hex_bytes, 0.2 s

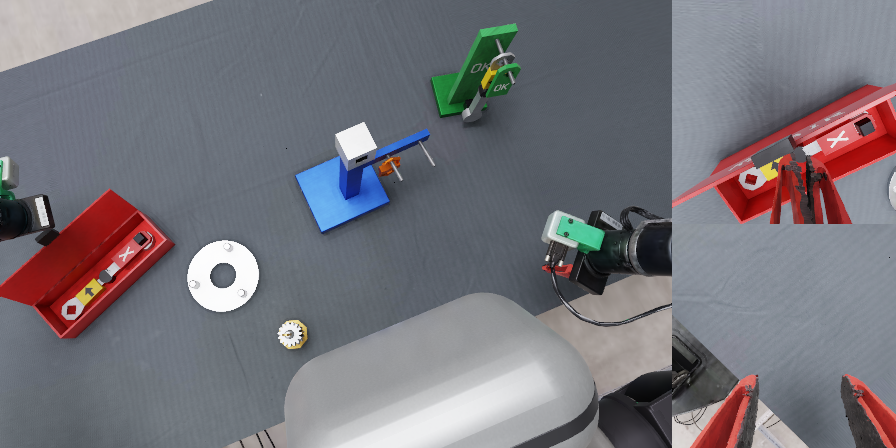R 332 714 116, -34 93 15, 40 0 92, 40. L -471 734 168, -4 98 18, 96 0 26, 4. Camera 919, 0 97 22, 100 0 0

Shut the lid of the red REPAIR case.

80080080080080080099284273280D8577EC5E6F53
